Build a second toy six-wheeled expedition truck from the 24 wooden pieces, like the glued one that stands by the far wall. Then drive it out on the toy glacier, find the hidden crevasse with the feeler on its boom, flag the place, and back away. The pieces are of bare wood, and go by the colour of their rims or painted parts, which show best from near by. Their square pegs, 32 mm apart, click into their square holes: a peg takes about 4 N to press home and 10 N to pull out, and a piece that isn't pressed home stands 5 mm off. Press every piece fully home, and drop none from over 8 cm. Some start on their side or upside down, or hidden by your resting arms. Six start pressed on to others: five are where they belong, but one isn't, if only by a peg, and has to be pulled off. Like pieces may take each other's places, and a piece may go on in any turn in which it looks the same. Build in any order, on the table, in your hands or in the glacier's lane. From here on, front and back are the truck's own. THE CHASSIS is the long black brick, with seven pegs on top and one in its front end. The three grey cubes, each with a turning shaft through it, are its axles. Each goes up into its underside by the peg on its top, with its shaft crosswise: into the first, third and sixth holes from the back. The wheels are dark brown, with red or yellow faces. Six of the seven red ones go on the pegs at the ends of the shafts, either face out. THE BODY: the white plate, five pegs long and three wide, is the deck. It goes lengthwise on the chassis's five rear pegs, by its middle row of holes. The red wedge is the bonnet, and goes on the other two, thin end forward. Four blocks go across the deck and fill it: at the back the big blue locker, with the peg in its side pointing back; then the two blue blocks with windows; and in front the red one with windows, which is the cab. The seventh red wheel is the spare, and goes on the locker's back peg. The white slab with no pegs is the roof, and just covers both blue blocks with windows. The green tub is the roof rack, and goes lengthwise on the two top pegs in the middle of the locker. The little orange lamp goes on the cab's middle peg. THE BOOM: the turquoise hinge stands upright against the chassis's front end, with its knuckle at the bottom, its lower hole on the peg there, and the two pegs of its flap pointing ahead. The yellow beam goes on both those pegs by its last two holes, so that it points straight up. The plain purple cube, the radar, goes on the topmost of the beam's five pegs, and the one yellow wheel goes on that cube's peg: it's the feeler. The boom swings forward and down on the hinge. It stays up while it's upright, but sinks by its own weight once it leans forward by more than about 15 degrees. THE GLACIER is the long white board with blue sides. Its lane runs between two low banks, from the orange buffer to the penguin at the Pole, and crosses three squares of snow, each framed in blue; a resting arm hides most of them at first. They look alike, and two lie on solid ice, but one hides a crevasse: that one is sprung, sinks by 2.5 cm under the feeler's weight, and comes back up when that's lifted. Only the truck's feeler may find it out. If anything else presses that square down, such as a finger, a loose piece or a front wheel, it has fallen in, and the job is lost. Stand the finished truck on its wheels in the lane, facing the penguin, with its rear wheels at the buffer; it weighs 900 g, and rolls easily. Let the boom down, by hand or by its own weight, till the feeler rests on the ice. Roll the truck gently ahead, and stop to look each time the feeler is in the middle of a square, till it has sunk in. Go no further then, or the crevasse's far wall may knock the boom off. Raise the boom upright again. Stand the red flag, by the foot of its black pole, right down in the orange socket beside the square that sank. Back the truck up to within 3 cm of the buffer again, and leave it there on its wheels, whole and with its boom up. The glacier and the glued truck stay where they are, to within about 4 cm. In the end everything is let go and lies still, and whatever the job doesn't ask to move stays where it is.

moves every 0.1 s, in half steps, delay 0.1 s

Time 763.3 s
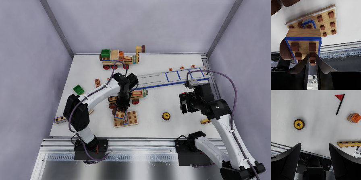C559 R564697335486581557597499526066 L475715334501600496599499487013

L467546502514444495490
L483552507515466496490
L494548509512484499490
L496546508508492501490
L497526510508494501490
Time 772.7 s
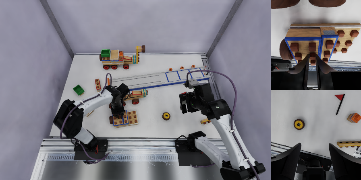C559 R564697335486581557597499526066 L468731331502600502599497517013

L478572511500500517490
L478572511500500517490
L478572511500500517490
L478572511500500517490
L478572511500500517490
L478572511500500517490
L475576506499500518490
L471578504498500521490
L468582501498500521490
L464584499497500522490
L462582496495500524490
L462582496495500524490
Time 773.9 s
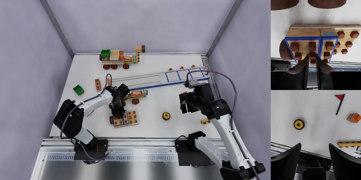C559 R564697335486581557597499526066 L468732332503600502599497517014

L462582496495500524490
L462582496495500524490
L462582496495500524490
L462582496495500524490
L462582496495500524490
L462582496495500524490
L462580496495500524490
L479542498498500511490
L498500501500500500490
L497502502500500500514
L493512498497500502514
L493512498495500504513
L487514500498500507500
L486514498496500508500
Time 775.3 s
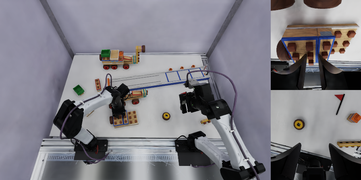C559 R564697335486581557597499526066 L470732332505600503598494517026

L486514498496500508500
L486512498496500508500
L476488498493500510500
L468464497491500514500
L461444514495494516500
L467424537502490516500
L451432561513472520500
L430450570519458529500
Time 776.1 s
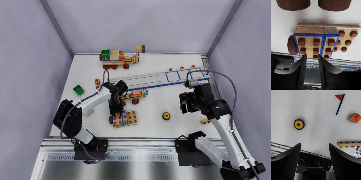C559 R564697335486581557597499526066 L465726334499600501598501521026

L403472567521444535500
L392482565524436539500
L386484562527434540524
L384486558530434540524
L380488549531434542517
